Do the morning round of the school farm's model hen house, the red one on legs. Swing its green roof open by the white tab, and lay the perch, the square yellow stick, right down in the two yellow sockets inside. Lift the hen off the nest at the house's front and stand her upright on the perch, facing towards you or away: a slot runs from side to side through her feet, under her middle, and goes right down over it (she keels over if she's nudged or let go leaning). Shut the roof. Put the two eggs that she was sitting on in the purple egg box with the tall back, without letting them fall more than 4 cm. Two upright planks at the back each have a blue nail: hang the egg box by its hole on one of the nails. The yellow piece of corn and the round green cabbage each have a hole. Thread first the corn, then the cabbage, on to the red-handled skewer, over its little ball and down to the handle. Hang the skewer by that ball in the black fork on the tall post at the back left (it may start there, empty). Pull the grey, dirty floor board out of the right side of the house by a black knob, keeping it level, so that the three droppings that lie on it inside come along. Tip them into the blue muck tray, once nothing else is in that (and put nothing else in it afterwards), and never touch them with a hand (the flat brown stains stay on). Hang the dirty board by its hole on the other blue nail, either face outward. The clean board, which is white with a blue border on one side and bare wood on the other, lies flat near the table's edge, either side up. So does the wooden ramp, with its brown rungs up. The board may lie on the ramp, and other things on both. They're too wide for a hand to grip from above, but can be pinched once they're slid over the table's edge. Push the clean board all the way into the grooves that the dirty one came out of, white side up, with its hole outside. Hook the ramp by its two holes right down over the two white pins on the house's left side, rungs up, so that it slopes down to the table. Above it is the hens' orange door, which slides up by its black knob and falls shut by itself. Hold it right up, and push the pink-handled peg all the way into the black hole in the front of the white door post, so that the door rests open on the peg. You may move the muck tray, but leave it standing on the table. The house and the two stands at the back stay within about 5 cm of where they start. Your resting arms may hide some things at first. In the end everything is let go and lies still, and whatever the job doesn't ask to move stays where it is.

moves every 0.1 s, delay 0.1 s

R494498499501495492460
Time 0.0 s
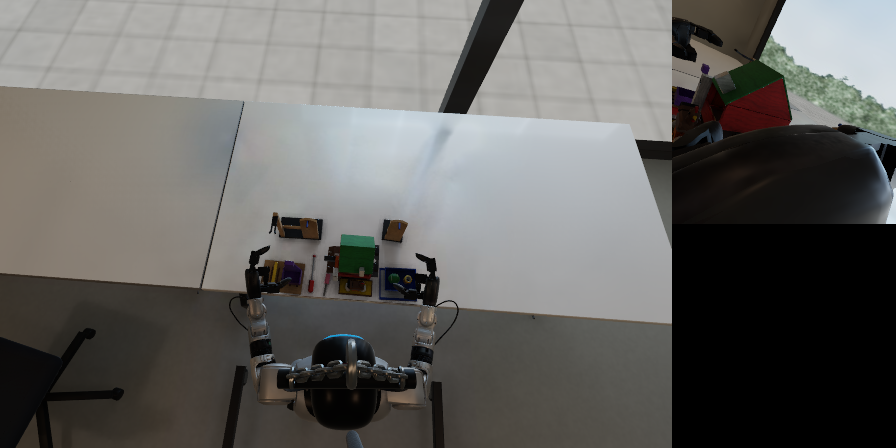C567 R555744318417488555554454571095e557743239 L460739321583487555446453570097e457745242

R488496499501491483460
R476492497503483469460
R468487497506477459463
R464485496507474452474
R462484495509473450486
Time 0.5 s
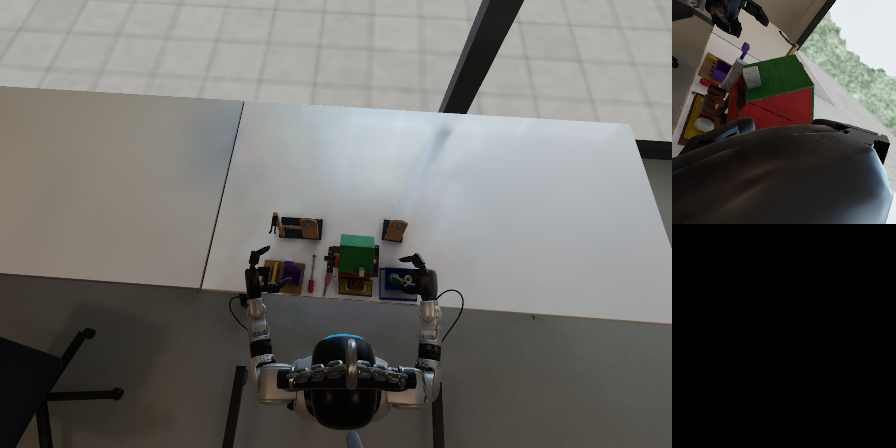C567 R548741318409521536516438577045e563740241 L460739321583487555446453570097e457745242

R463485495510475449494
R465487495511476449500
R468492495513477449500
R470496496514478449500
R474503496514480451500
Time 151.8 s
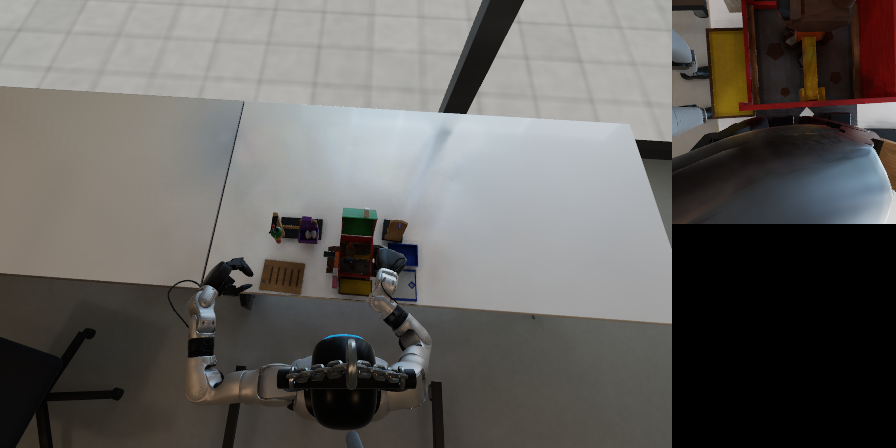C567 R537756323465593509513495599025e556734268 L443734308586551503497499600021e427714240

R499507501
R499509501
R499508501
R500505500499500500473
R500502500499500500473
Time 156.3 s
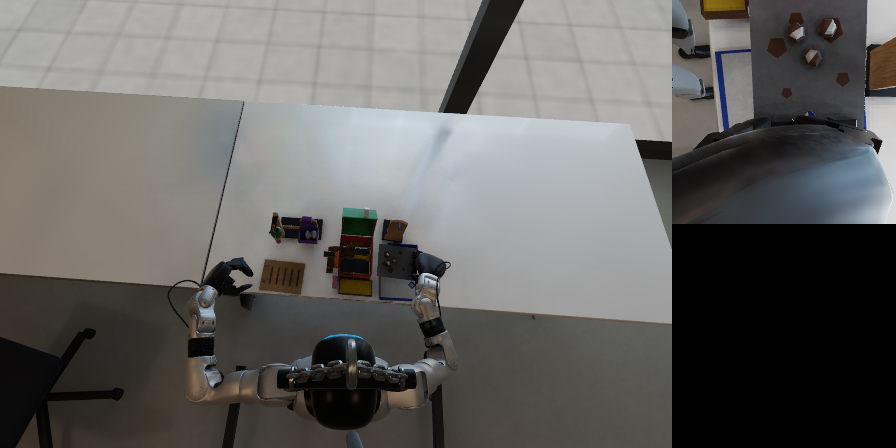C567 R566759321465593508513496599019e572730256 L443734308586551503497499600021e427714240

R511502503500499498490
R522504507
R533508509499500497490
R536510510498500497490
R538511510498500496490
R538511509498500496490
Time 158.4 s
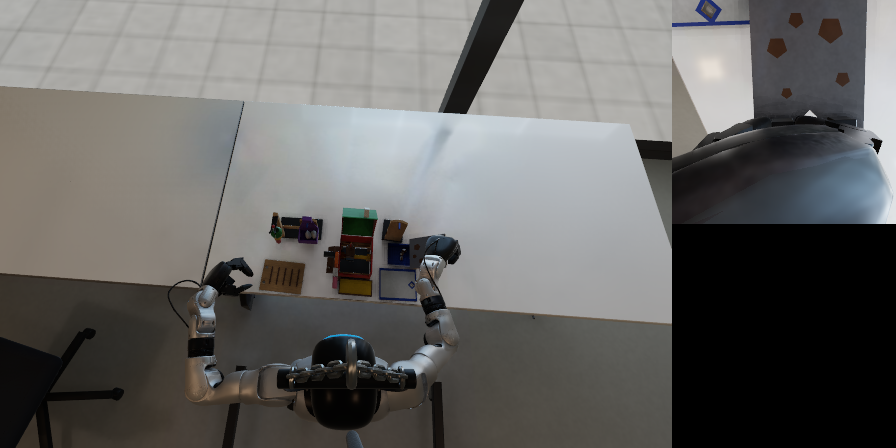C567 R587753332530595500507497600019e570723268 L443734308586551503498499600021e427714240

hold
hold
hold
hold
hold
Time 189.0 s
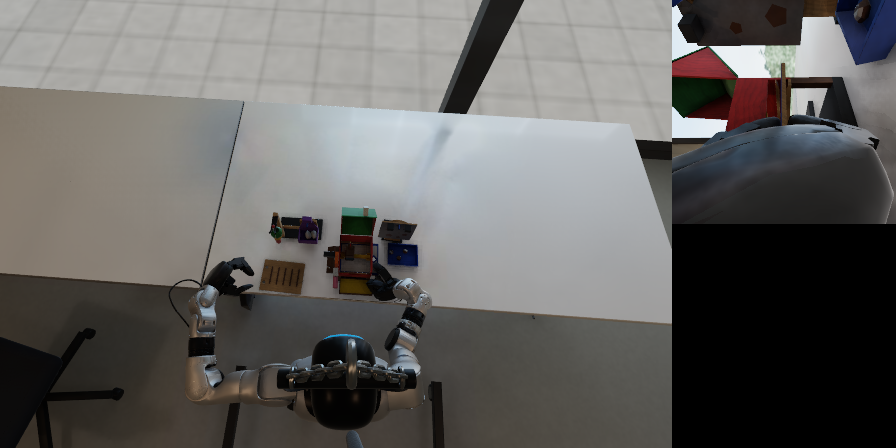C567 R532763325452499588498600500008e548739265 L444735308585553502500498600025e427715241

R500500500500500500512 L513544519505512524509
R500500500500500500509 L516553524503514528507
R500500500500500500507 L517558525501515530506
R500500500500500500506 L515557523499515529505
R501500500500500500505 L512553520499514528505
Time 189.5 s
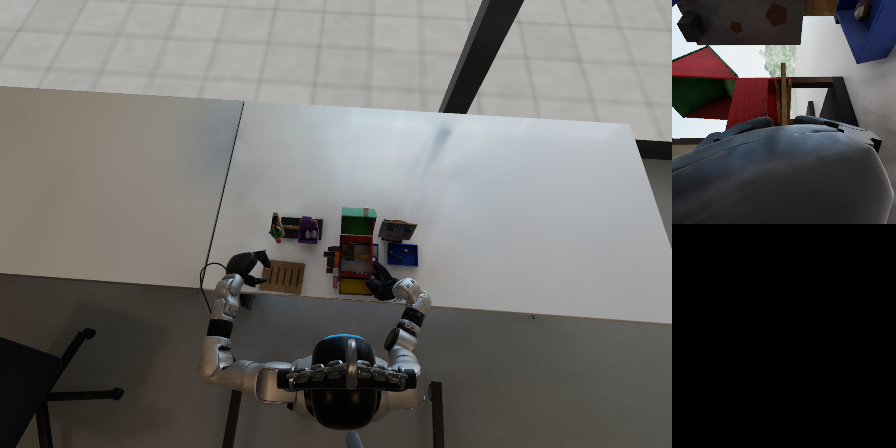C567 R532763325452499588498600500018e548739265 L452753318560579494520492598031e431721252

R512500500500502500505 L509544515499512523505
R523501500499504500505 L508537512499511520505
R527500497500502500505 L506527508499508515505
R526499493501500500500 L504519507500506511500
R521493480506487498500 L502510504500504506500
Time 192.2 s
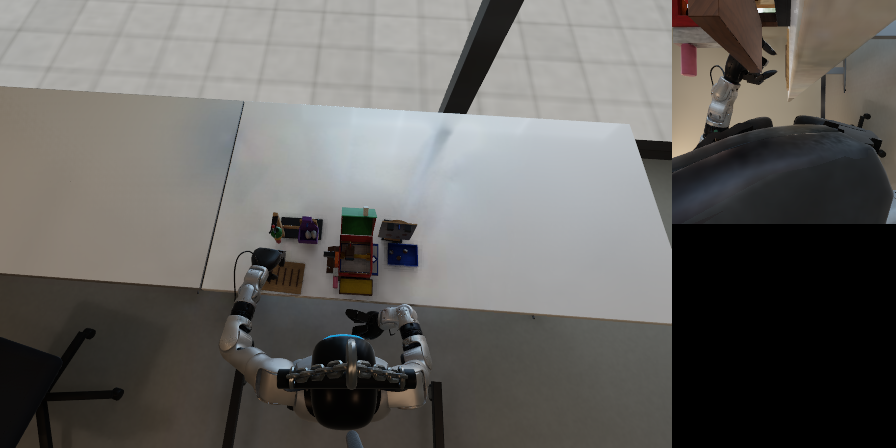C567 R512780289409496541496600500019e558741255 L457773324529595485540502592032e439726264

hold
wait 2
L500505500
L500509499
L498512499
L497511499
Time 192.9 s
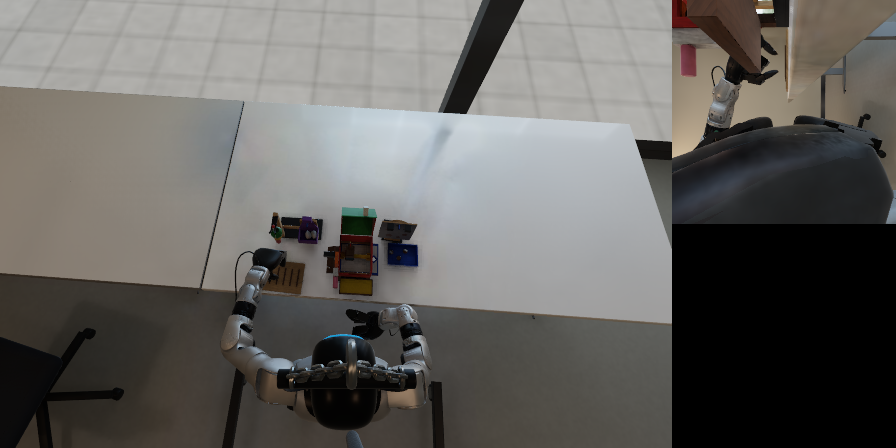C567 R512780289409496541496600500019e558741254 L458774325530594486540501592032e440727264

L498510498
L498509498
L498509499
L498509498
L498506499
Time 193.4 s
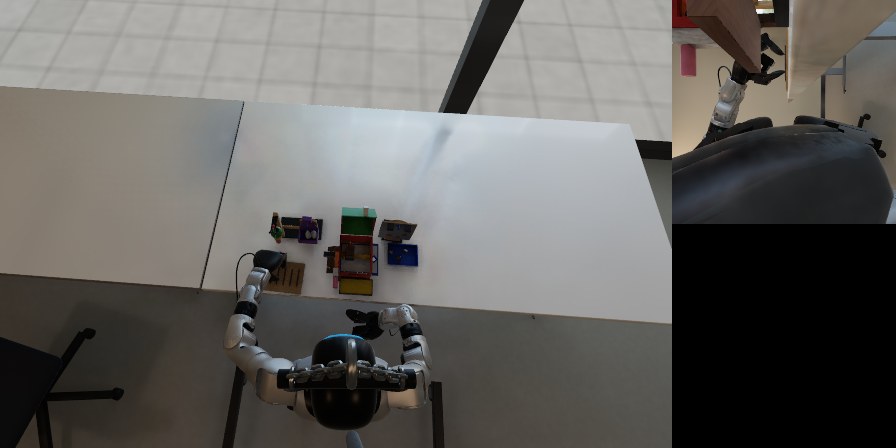C567 R512780289409496541496600500019e558741254 L458777325530595486540501592032e441728265

L498506497
L498506496
L498506496
L498506496
L498506496
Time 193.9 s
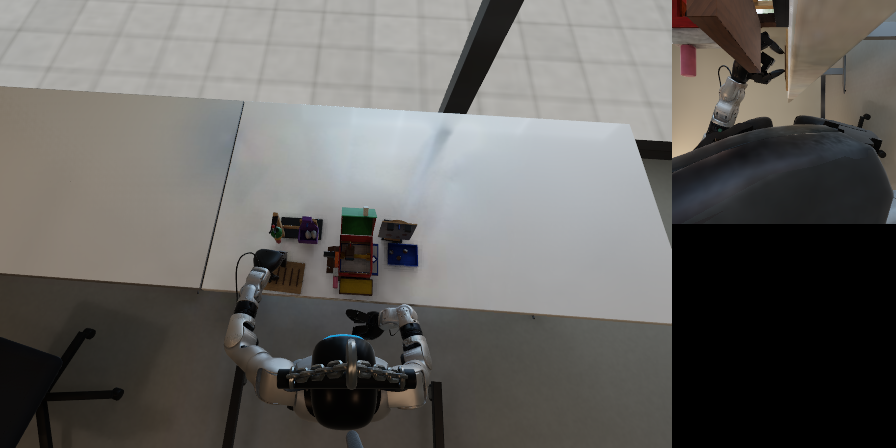C567 R512780289409496541496600500019e558741254 L458777325530595487541500591033e441728265

L498506496
L498506496
L503506493
L508506491
L514506489
L518506486
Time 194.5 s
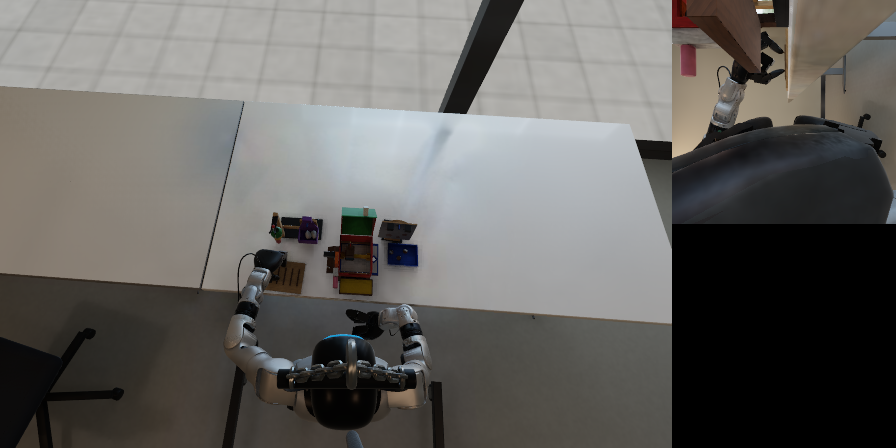C567 R512780289409496541496600500019e558741254 L458777325529595488539499592033e441728264

L519506486
L519506486
L518504488
L518505488
L518505487
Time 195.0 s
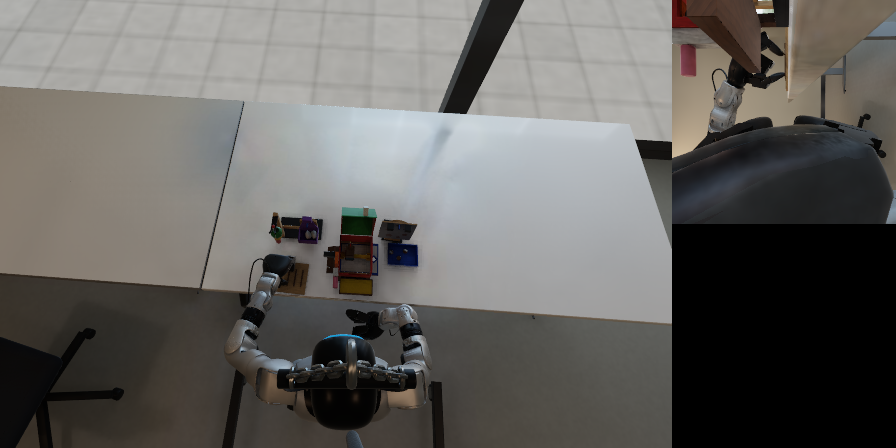C567 R512780289409496541496600500019e558741254 L466778321529595488539500592033e441731261

L518505487
L519505486
L519506486
L519506486
L518506485
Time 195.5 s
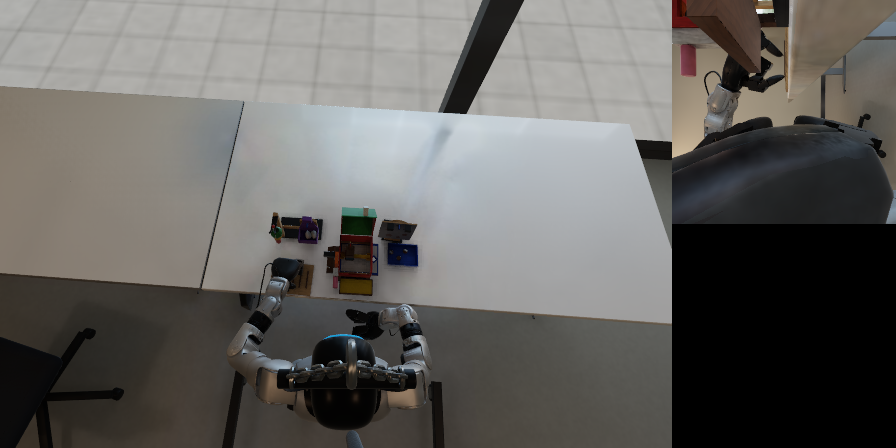C567 R512780289409496541496600500019e558741254 L472777318529595489539499592033e442733259

L517505487
L518505487
L517505487
L514504488
L512504489
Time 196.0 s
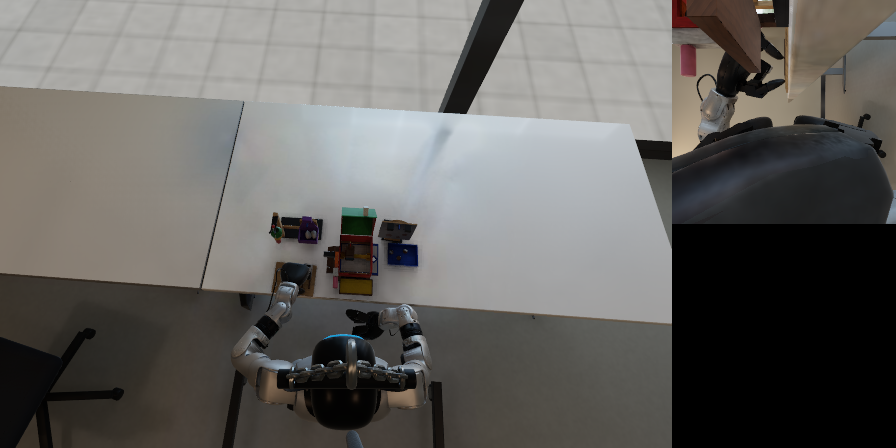C567 R512780289409496541496600500019e558741254 L480778314529595488539500592033e445735258

L508504491
L507504492
L508505491
L509505491
L510505490
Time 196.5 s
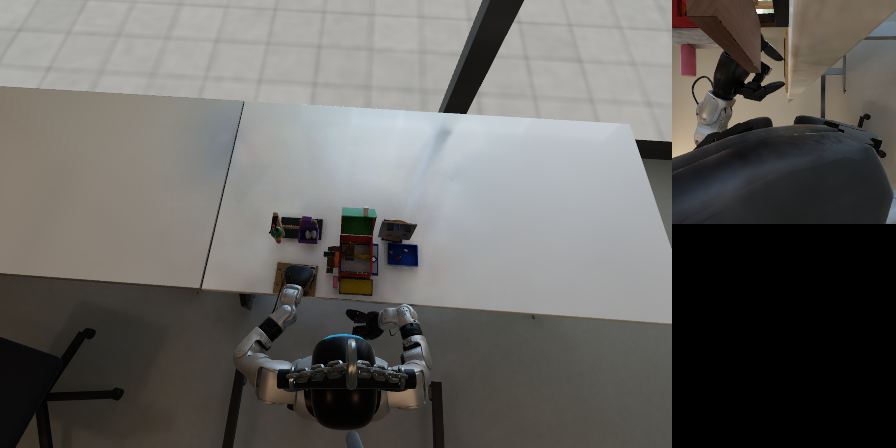C567 R512780289409496541496600500019e558741254 L483778313529595488539500592033e446737258

L508505491
L506505492
L503505493
L503505493
L503505493
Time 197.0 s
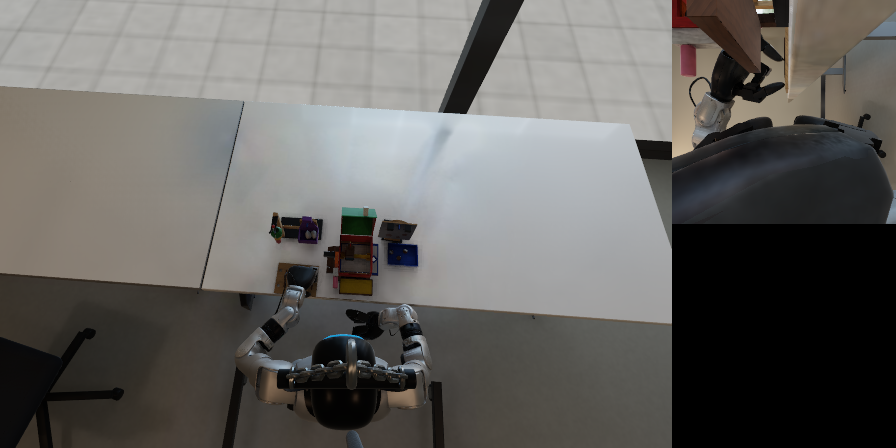C567 R512780289409496541496600500019e558741254 L485778312529595488538500592033e447737257

L503505493
L503504493
L502504494
L502504495
L501504496
L501503496
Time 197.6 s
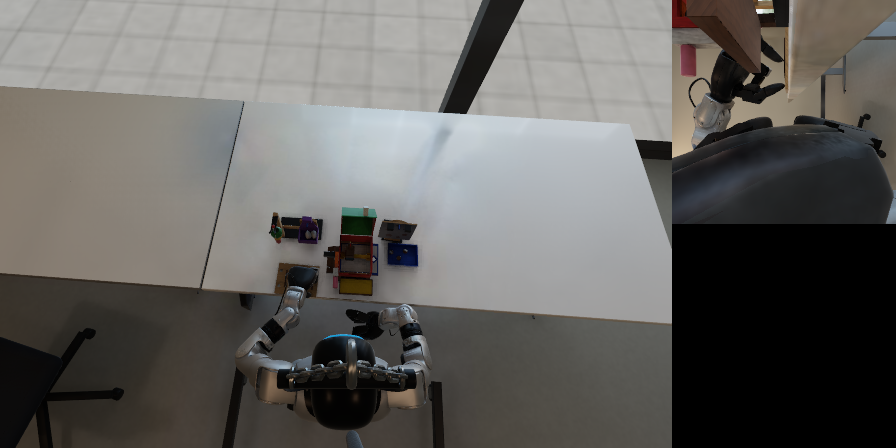C567 R512780289409496541496600500019e558741254 L485778311529595488539499592033e447737257

L504504494
L508504491
L512504489
L514504487
L513504486
L515504485
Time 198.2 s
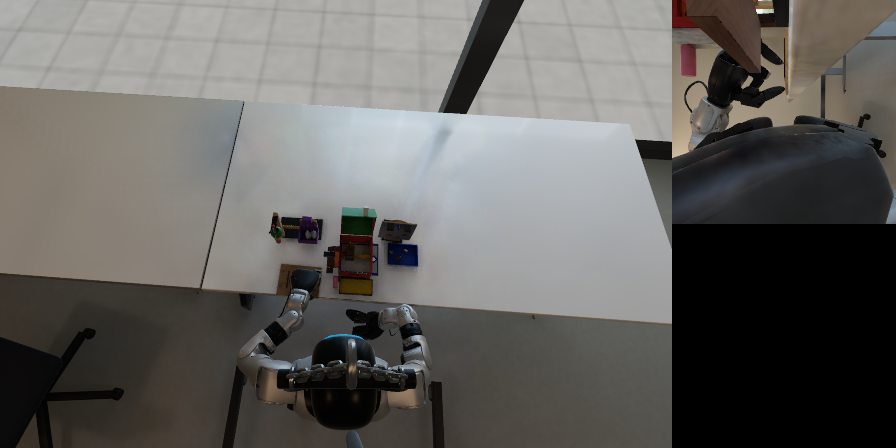C567 R512780289409496541496600500019e558741254 L488778309529595489538499592033e448739256

L515504486
L514504486
L509504489
L508503491
L509503491
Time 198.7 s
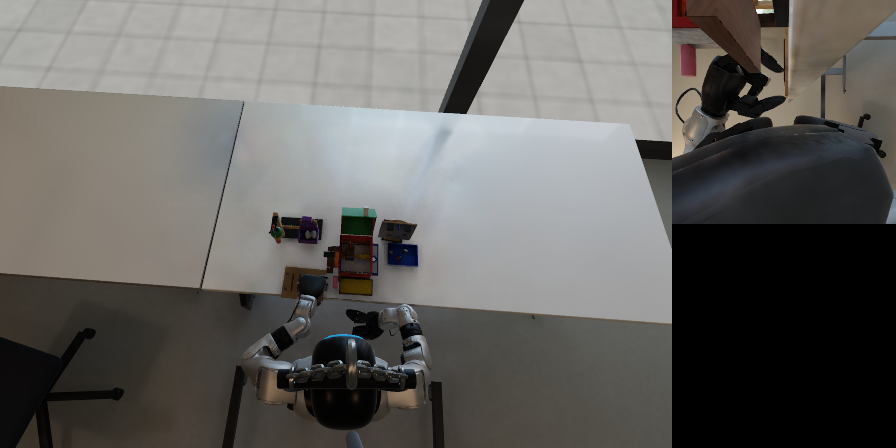C567 R512780289409496541496600500019e558741254 L493778305529595488539500592033e451740255

L508503491
L506503492
L506503492
L507503492
L508503491
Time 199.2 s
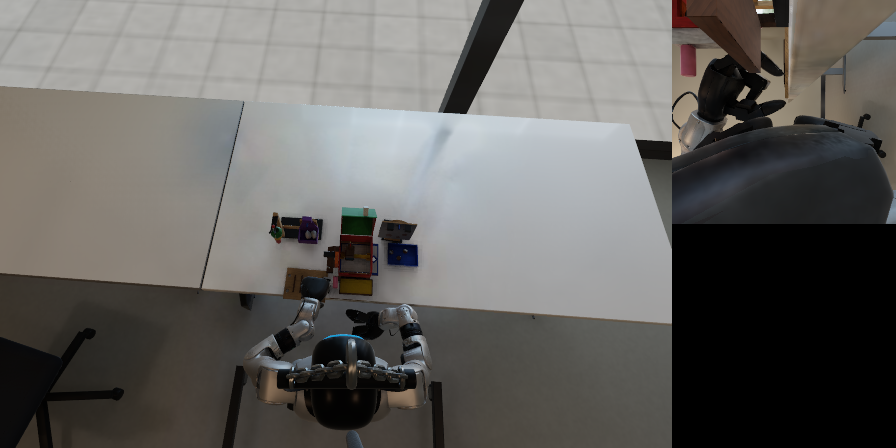C567 R512780289409496541496600500019e558741254 L495778303529595489539499592033e452741255

L506503492
L504503494
L503503494
L503503495
L503503495
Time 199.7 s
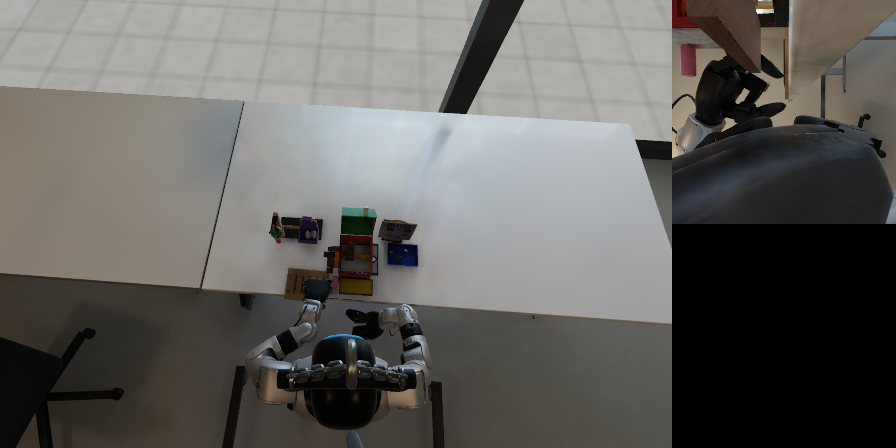C567 R512780289409496541496600500019e558741254 L497778302529595489538499593033e453742254

L503503494
L503503495
L503503495
L503503495
L500497494
L498491493
L492486495
L482481503
L472480509503498501540
L470480511502499501540
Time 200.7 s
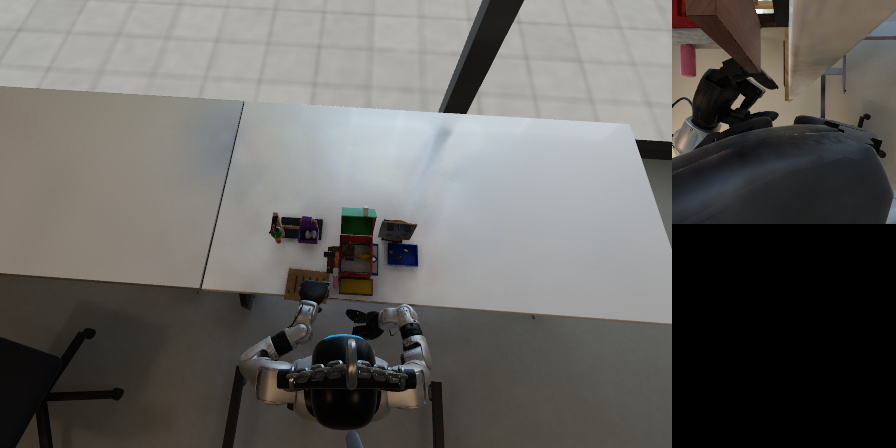C567 R512780289409496541496600500019e558741254 L493775299528595484540504592037e449740254

L469484526502499504532
L471487540502500506522
L474493550502500511514
L475498550500499514510
L481506538500498512508
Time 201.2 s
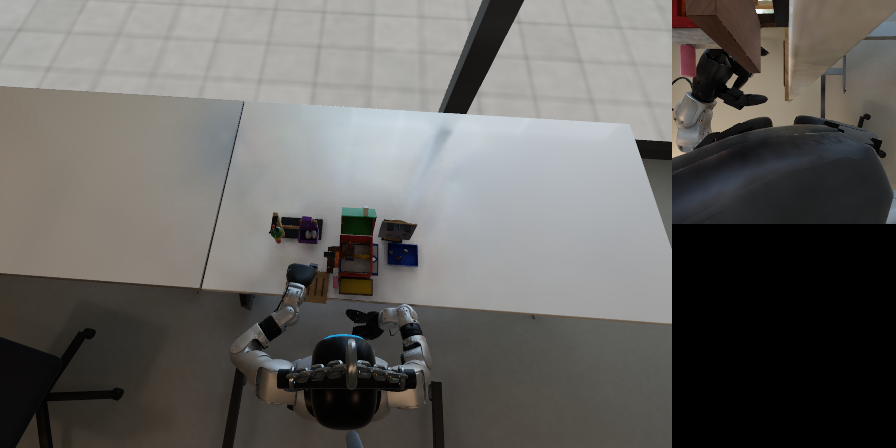C567 R512780289409496541496600500019e558741254 L482771313518597484541507591067e444734261

L486513523500498509507
L491516511501499504506
L494513508503499502505
L496509506503499501505
L496508504503498501505
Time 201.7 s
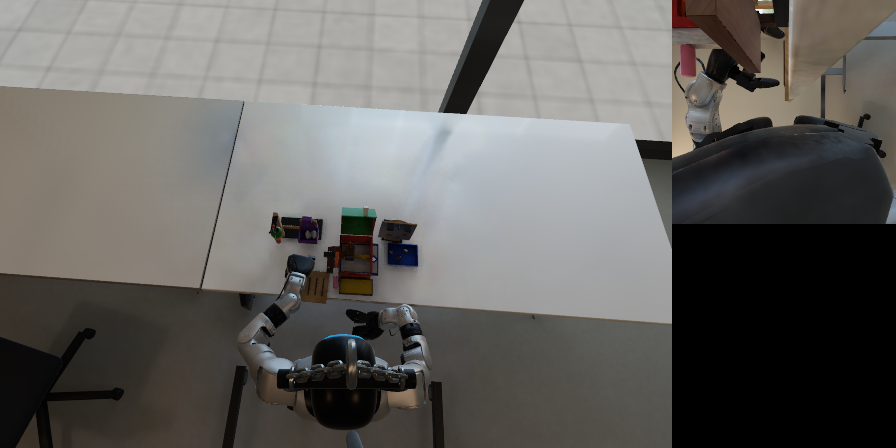C567 R512780289409496541496600500019e558741254 L479778319508598482541513590069e448733266

L496504505503499500505
L495503503
L496502501
L496501501
L495502501
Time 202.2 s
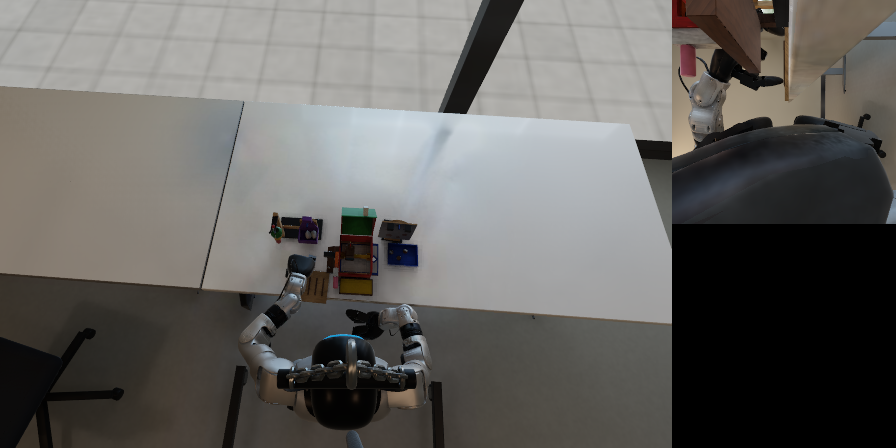C567 R512780289409496541496600500019e558741254 L480779320509599485541510591069e449734266

L495502501
L495502501
L496501501
L495499498
L494498495
L494498492499498501505
L495498492
L495499496
L495499496
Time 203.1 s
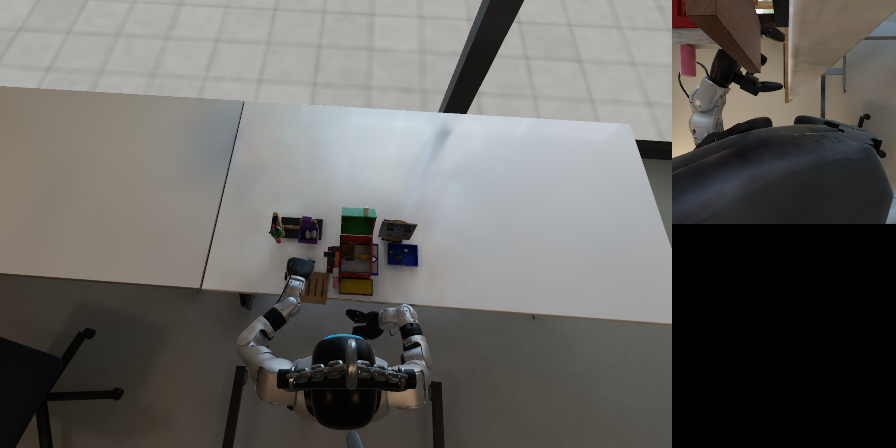C567 R512780289409496541496600500019e558741254 L479778317509598484541511591070e447734264

L495499495
L496499495
L496499495
L496499495
L496499496
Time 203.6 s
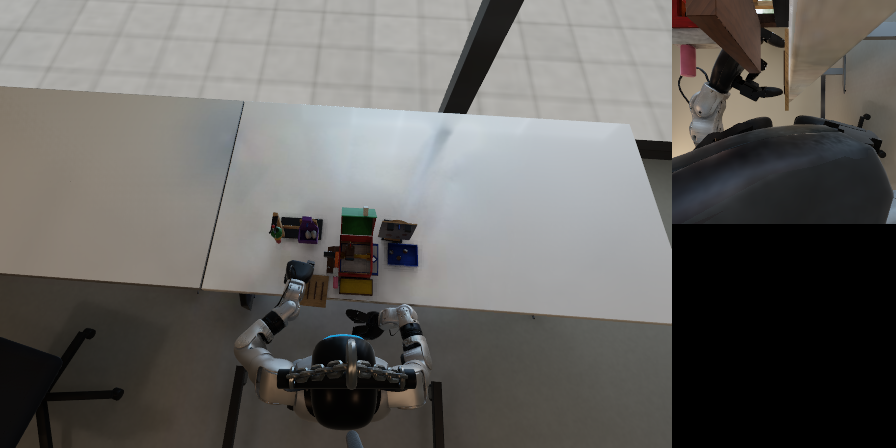C567 R512780289409496541496600500019e558741254 L479778315509598484540511591071e446734263

L496499498
L496499500
L496499501
L496499502
L496499502
L496499501
L496499501
L496499502
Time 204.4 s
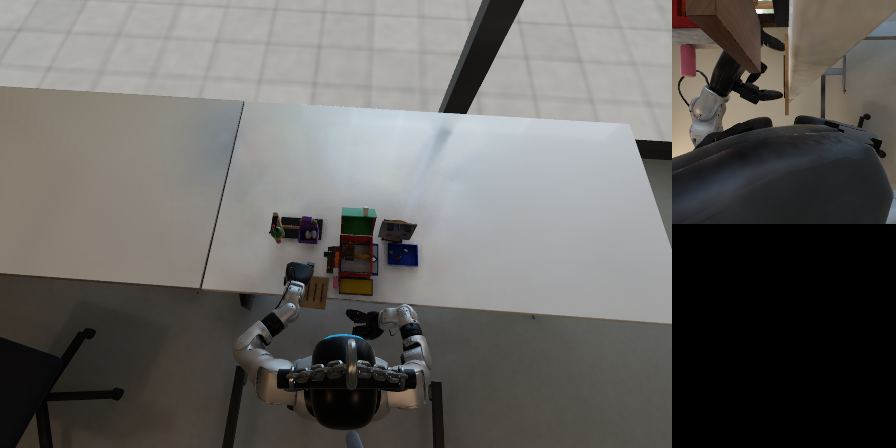C567 R512780289409496541496600500019e558741254 L478778313508598484541511591071e446734262

L497500501
L498500501
L498500501
L498500501
L498500501
R489501502501500499500 L499496504
R478503503502500498500 L499493507
R470503507502501497500 L500483508
R468503511502502496500 L503474508
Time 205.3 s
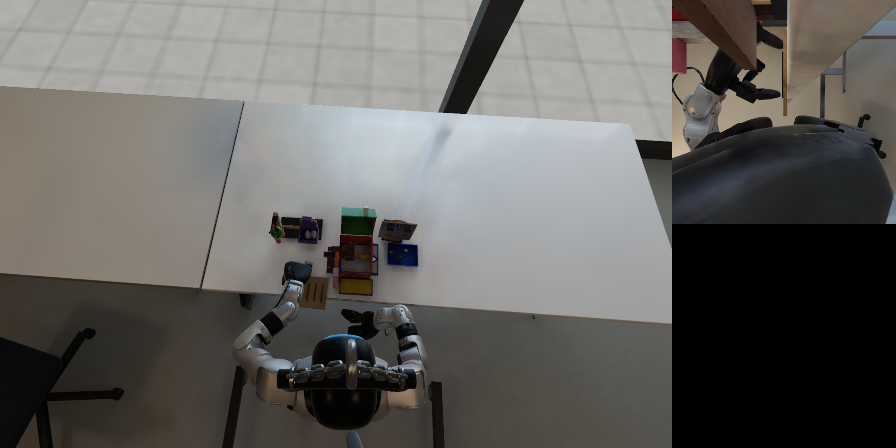C567 R507781290409496541496600501019e555742255 L476778314507598483538513591071e445733262

R475502510501502497500 L500468505502499492500
R482502507500502497500 L495468502502497486500
R492502504 L481462497502493475500
R496500502 L473456494501490466500
R498499501 L466446492503487460500
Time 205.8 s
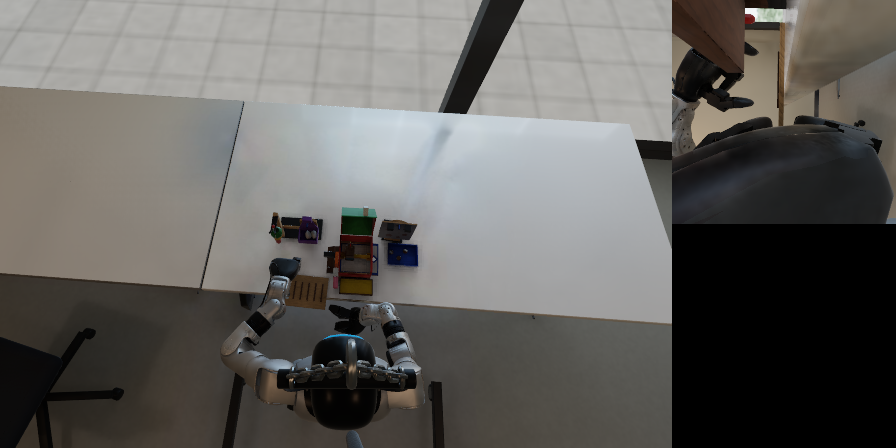C567 R499781293410499543500600502019e548743257 L468767313524595481531511595071e438729258

R498499501 L466439492504486457500
R498499501 L467439492505486460500
R499499501 L468441493506486464500
L473449494506487471500
L476455494505488476500
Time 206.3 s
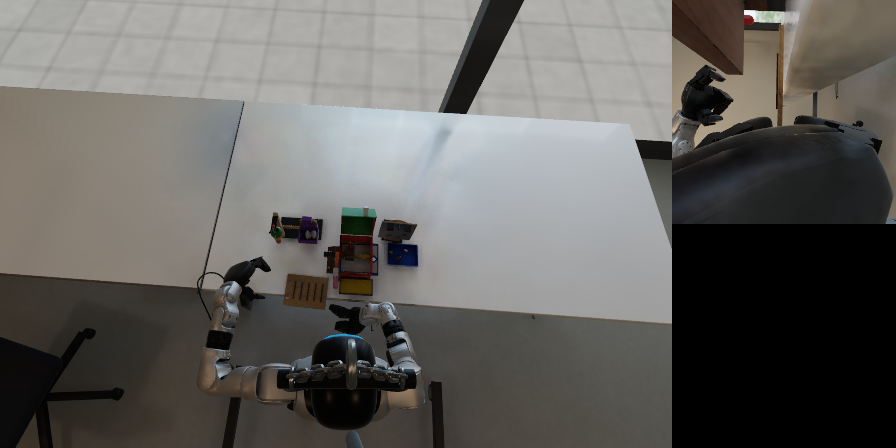C567 R499782293410500543501600502019e548743257 L450746308573568491509503600071e430721244

L483465496504491483500
L487474498503494488500
L494484500503497493500
L498490501503499496500
L501493501503500498500
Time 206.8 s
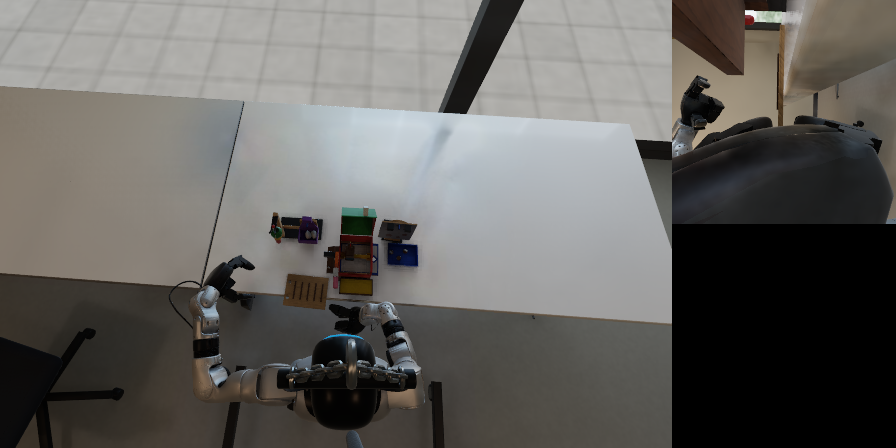C567 R499781293410500543501600502019e548743257 L443735307585553502497501600071e429720241

L501495501
L501495501
L502495501
L501497501
L501498501
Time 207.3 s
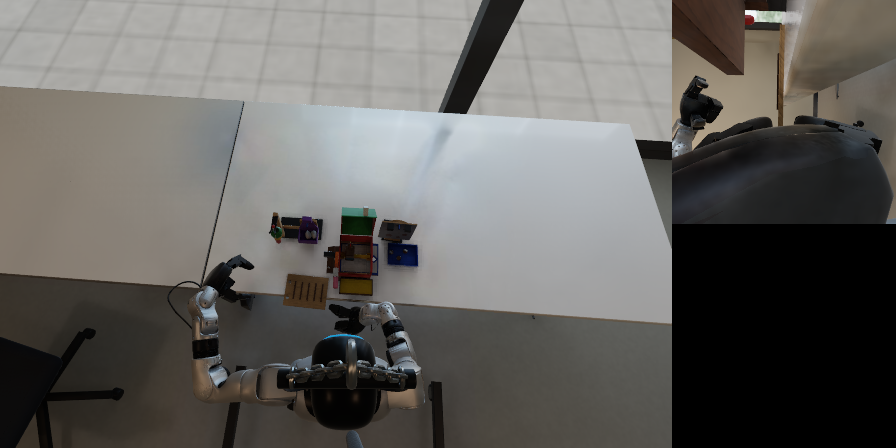C567 R499781293410500543501600502019e548743257 L443734307586551502497500600071e429720240

hold
hold
hold
R493499501
R487499502
R489500502
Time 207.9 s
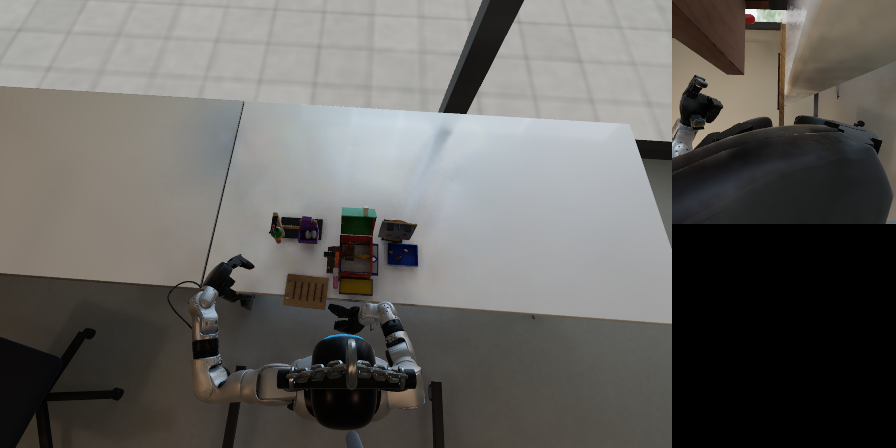C567 R497781294410499543500600502019e548742257 L443734307586551503497499600071e429720240

R492501503
R492502503
R491502504
R494502502
R494501502
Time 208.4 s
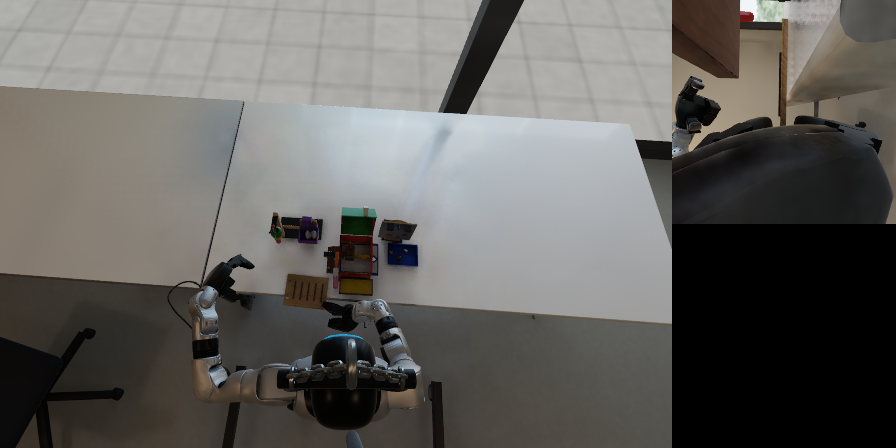C567 R493781295410499543500600502019e544742260 L443734307586551503497499600071e429720240

R493501502
R492501503
R494501502
R497501501500500500479
R499500500500500500479
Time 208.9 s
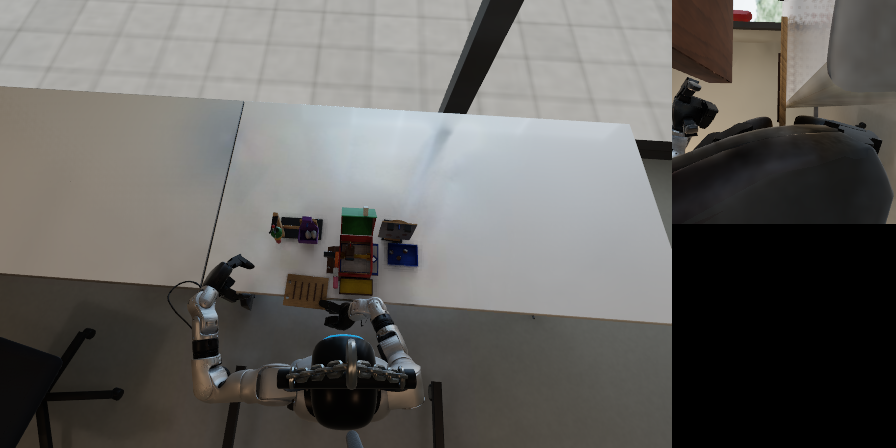C567 R491781296410500543500600502017e543741261 L443734307586551503497499600071e429720240

R499500500500500500489
hold
hold
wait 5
R501491499
R502482498
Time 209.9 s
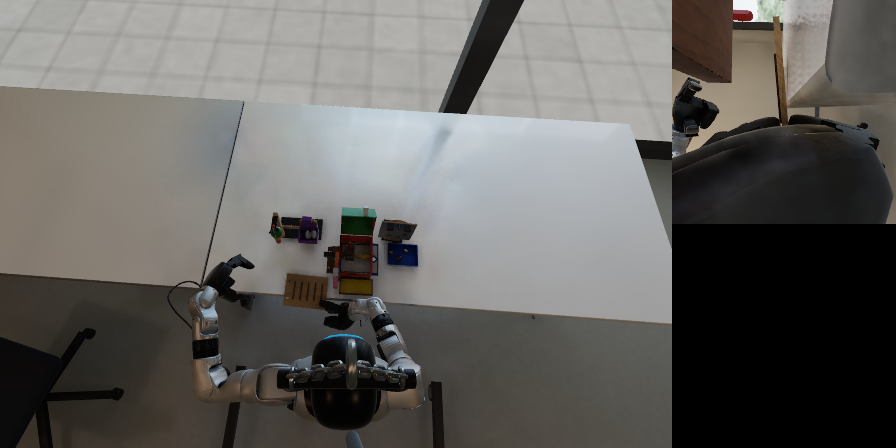C567 R490781297410500544500600502007e542741261 L443734307586551503497499600071e429720240

R502477498
R500475500
R498482501501499503498
R498489501501499503499
R498494500
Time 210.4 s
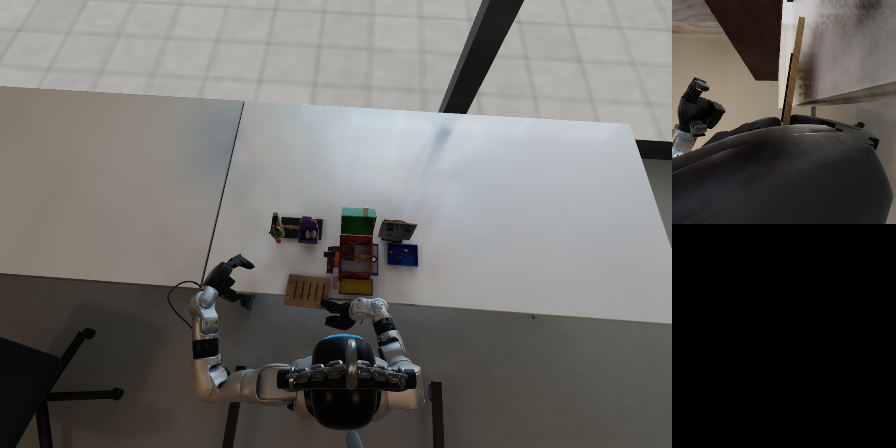C567 R491775296410502544503600501005e543743258 L443734307586551503497499600071e429720240

R498494500
R498494501
R498495500
R498497500
R499497500
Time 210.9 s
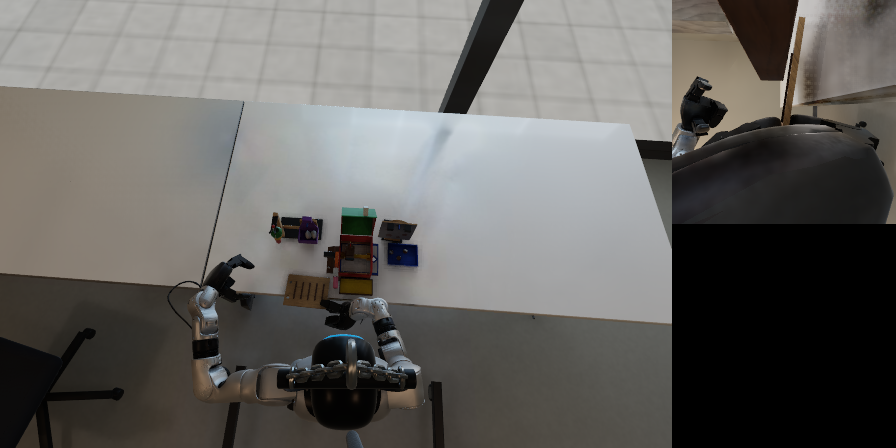C567 R491774296410501543502600501005e543743258 L443734307586551503497499600071e429720240

hold
hold
hold
hold
R502499495508495498499 L504497504507500504460
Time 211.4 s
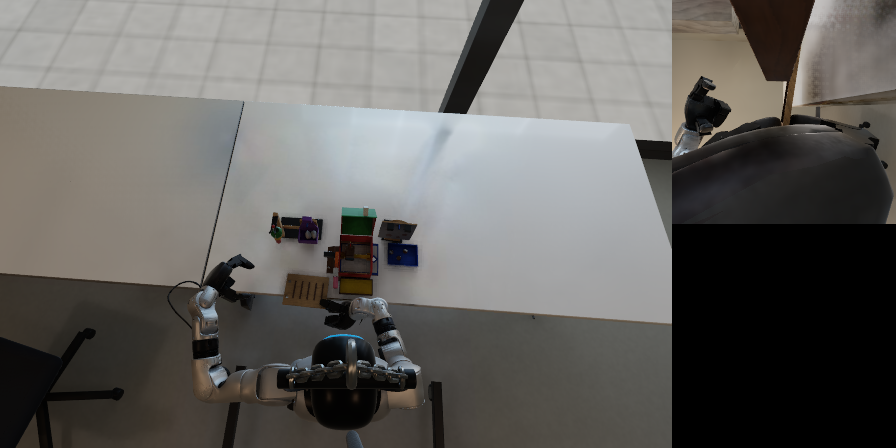C567 R491773296410499543500600502005e543743258 L443734307586551503497499600071e429720240

R503498489516489497499 L508494509514500508460
R504494481529480494499 L515489515526499515467
R504492476538474493499 L520485520535498520481
R505488473547472493499 L527479522542496522491
R506487472551472494499 L531476523545494523500
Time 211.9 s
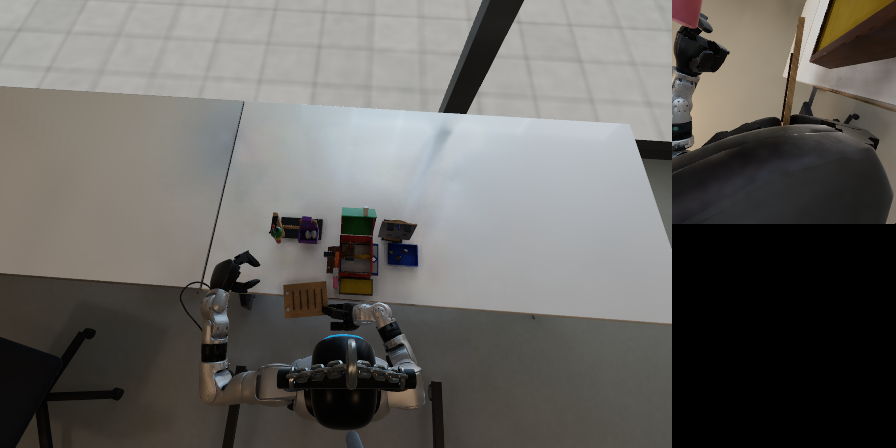C567 R494772289402496519503593536005e550743254 L449730313577559524497465593032e432725239

R508483476555475496499 L535475521547492522500
R509480479557478499499 L537473519547490522500
R509479485555483502499 L536474515544490520500
R508477488552486505499 L533476512540490518500
R510477493548490506499 L528482508533491515500
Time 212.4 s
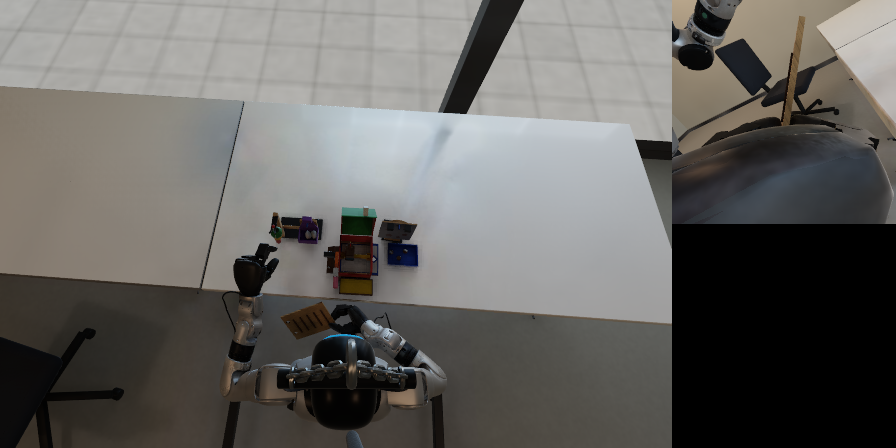C567 R499769280401503487490549586005e565739245 L462719320556545569503415553031e439734241

R512478495546492507499 L524487507527492512500
R516476498551496508499 L517493504519494509500
R521477499556498508499 L513496503513496507500
R525474502560501509499 L509500501506499504500
R527472504560504510499 L507501501
